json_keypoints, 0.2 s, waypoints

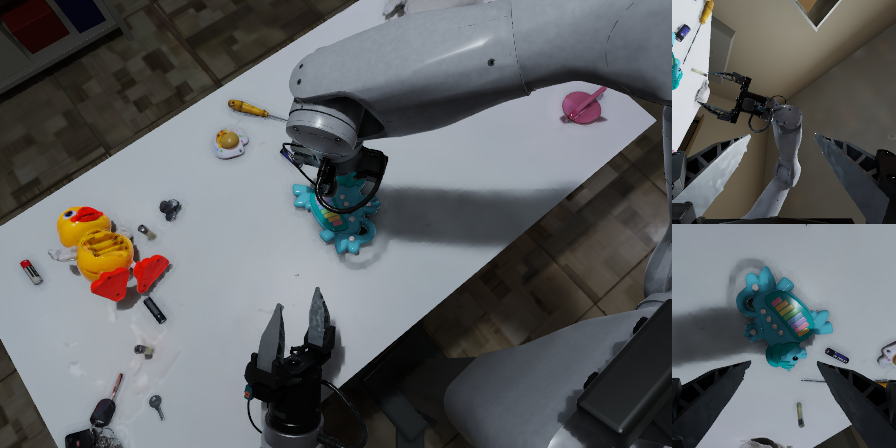R 430 -50 97, 7 -13 -99, 85 53 -1, 79. L 288 141 213, 61 -65 44, 6 60 80, 81. Camera 211 157 747, 23 -20 -95, -66 -75 0
{"right": {"points": [421.1, -34.6, 215.5, 387.8, -76.3, 97.1, 471.7, -23.4, 96.4]}, "left": {"points": [214.3, 219.9, 159.9, 290.8, 171.8, 253.8, 284.7, 111.0, 172.8]}}

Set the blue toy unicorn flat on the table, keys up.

{"done": true}
